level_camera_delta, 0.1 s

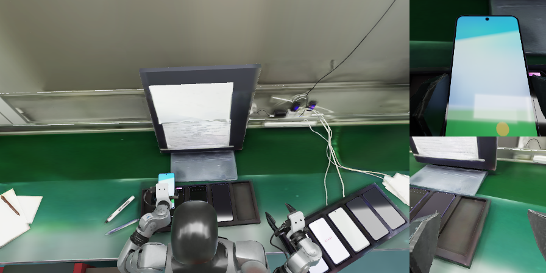R 253 915 284, -40 26 88, 91 7 40, 80. L -183 1025 403, -6 57 82, 100 2 6, 75. Camera 1086, -1 83 56, 100 2 0

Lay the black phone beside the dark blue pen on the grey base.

L514493514501499498459
